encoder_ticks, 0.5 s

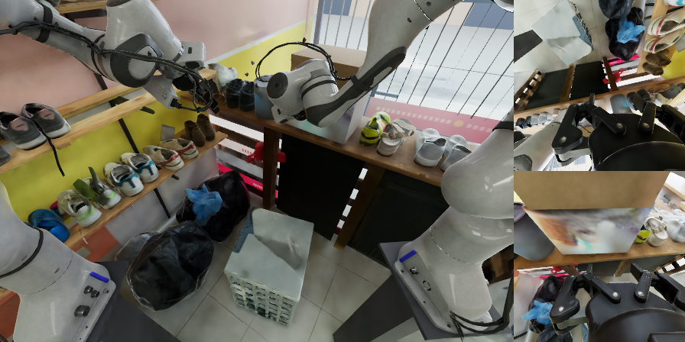R joints 0 17 39 -126 -75 118 -49, 539 -254 164, 57 -51 -65, -68 -74 -1, 88. L joints -46 -13 9 -142 5 159 10, 450 128 286, 39 -30 -87, 76 64 12, 88. Camera -235 0 624, 73 -3 -69, -6 -100 -2
2049,2242,2495,612,1191,3391,1495,88,1523,1906,2149,429,2100,3862,2159,88

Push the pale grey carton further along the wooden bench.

2046,2229,2494,602,1192,3405,1489,88,1523,1906,2149,429,2100,3862,2159,89
